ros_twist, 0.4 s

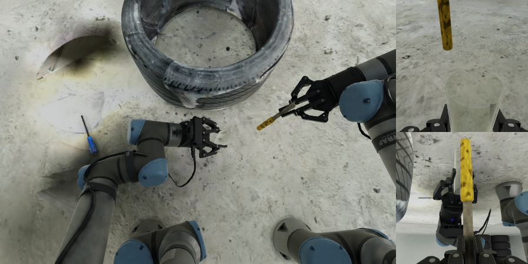R 408 -151 326, -26 82 -50, -95 -30 0, 12. L 367 -4 141, -1 -89 -46, -100 1 0, 46. Camera 237 88 852, 22 0 -98, -1 -100 0

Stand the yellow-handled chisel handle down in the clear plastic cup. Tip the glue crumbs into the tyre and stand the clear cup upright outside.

right_twist: {linear: {x: -0.057, y: 0.211, z: 0.002}, angular: {x: 0.00, y: 0.00, z: 0.00}}
right_gripper: {position: 0.000}
left_twist: {linear: {x: -0.005, y: -0.003, z: -0.098}, angular: {x: -0.05, y: 0.00, z: 0.00}}
left_gripper: {position: 0.006}
